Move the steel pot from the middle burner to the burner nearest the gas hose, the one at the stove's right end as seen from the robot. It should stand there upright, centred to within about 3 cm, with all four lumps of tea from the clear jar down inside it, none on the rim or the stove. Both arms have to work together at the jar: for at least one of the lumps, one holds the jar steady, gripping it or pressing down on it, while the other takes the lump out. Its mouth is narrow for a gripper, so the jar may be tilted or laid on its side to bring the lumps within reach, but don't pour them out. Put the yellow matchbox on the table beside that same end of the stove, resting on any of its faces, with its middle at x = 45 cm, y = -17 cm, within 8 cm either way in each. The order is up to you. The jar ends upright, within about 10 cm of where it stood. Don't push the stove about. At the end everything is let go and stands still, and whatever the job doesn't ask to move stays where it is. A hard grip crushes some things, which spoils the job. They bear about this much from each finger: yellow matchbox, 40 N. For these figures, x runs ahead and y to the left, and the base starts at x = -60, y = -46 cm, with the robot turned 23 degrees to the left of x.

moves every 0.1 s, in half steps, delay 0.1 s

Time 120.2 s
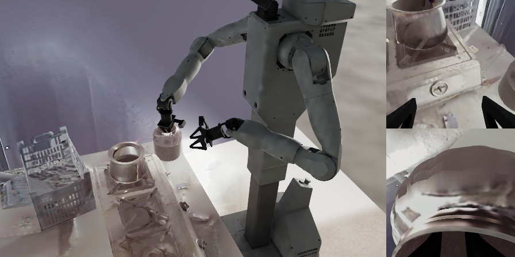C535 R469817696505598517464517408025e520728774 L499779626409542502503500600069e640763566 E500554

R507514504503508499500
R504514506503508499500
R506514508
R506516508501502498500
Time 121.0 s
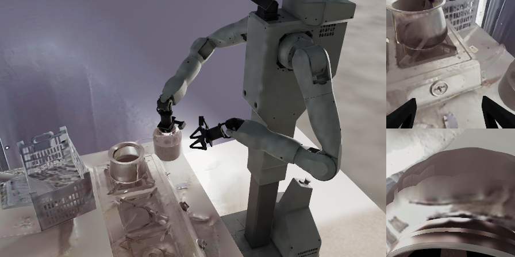C535 R468819695504599514465515407025e521728774 L499779626409542502503500600069e640763566 E500554

R514516515506502500500
R513518519512514502500
R512518521515518501500
R511518523517516499500
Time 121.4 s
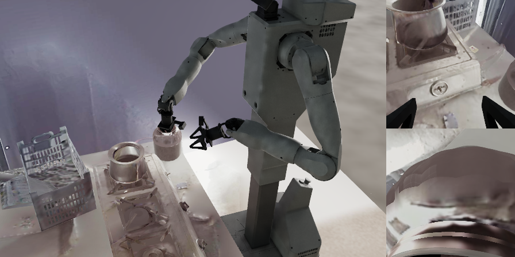C535 R468819696502599516463516408024e521728774 L499779626409542502503500600069e640763566 E500554

R512520521514504496500
R510522520509492492500
R513524519507486492500
R513524519507486492500
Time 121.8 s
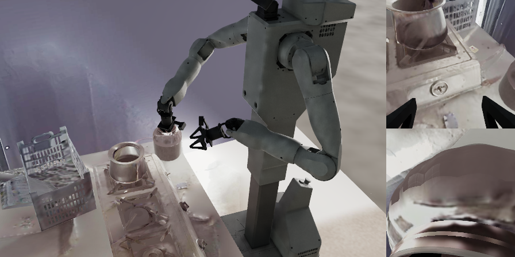C535 R469819697504597523463522410023e520729772 L499779626409542502503500600069e640763566 E500554

R513522517504492493500
R514522515504498495500
R514522515
R514524515
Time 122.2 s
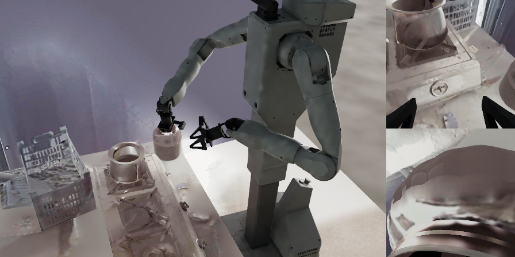C535 R468819698505597524467524409023e519729772 L499779626409542502503500600069e640763566 E500554

R514524515
R514522515
R514522515
R514524515
R515524513503506499500
R515524513502514501500
R515524511500518500500
R517524512500518500500
R516522514503502499500
R517522512506488496500
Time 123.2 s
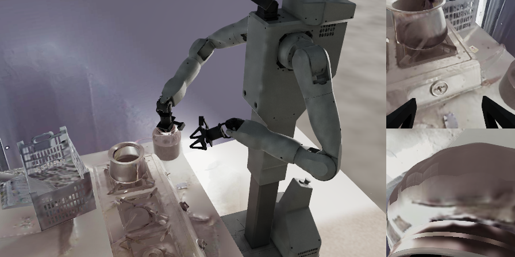C535 R468819698504597523459522412023e520729772 L499779626409542502503500600069e640763566 E500554

R517522512506478494500
R518520515509476492500
R519520513506492496500
R518522510503508497500
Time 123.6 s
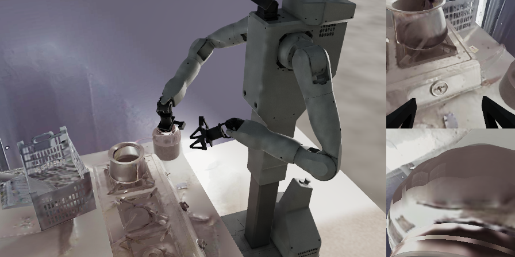C535 R468819698503597525469525408023e519729772 L499779626409542502503500600069e640763566 E500554

R520522509501516496500e499498502
R520522511501520498500e499498502
R516520509501512498500
R515520511501506496500
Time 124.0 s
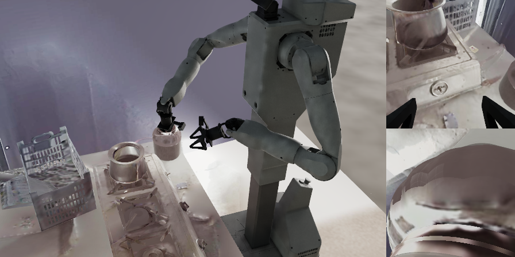C535 R468819698504597525462525411023e518728772 L499779626409542502503500600069e640763566 E500554

R516520509
R515520511
R516520509
R516520509
R515520511
R515520511
R515520511501502496495
R515520511501502496495
R515520511501502496492
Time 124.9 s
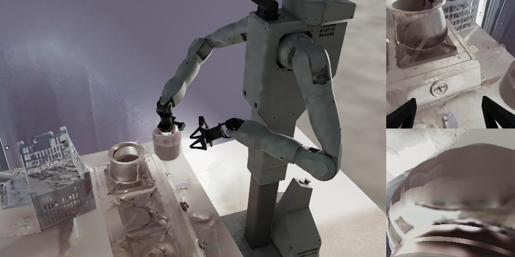C535 R468819698505597525461525411022e518728772 L499779626409542502503500600069e640763566 E500554

R516520509501500496495
R516520509501500496495
R516520509501502496506
R515520511
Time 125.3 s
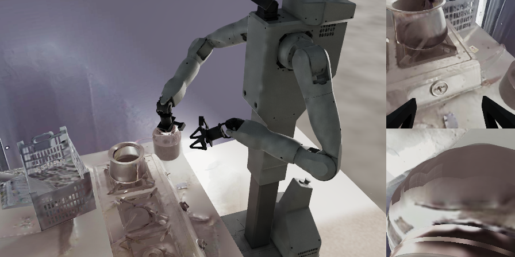C535 R468819698505597525461525411021e518728772 L499779626409542502503500600069e640763566 E500554

R515520511
R515520511
R516520509
R516520509
R515520511
R515520511
R515520511
R509506503
R501492496
R500472494
R496452488
R499438485496506499500
R494430481491514501500
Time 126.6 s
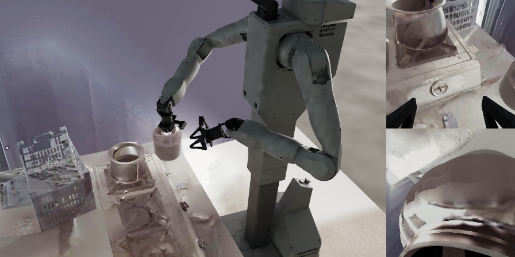C535 R471815697509596526461527412021e517727772 L499779626409542502503500600069e640763566 E500554

R490424492487524500500e491460528
R494424500484530499500e496454537
R487420502483532501500
R487422500484532499500
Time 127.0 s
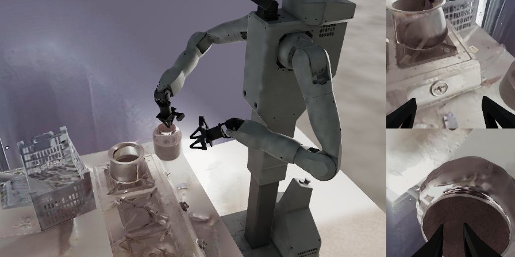C535 R470801694514598514447519417021e516721776 L499779626409542502503500600069e640763566 E500554

R499458502490518499500
R501488504497506501500
R503504505
R504504501
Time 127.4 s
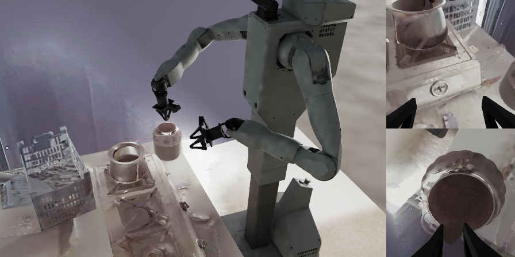C535 R468792694514599506437514423021e517716781 L499779626409542502503500600069e640763566 E500554

hold
hold
R492490474494510498500
R481480449489520496500
R472474432484524497500
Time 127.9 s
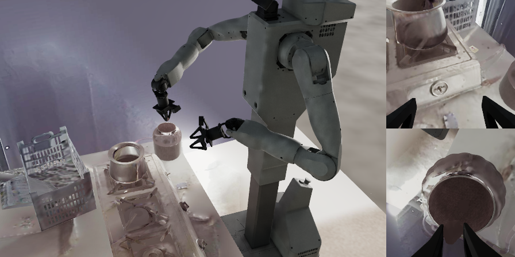C535 R468791692516599504434513426021e517717780 L499779626409542502503500600069e640763566 E500554

R468474432485524499500
R471474436486524497500
R469474435486524497500
R469474435486524497500e477506469
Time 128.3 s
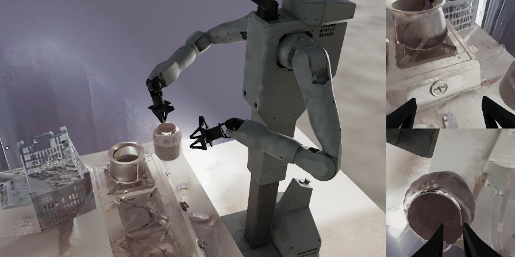C535 R463787679518598491422508437021e514720774 L499779626409542502503500600069e640763566 E500554

R471474434486524497500e479506468
R466468436485524499500
R465468434484524499500
R471476434486522497500
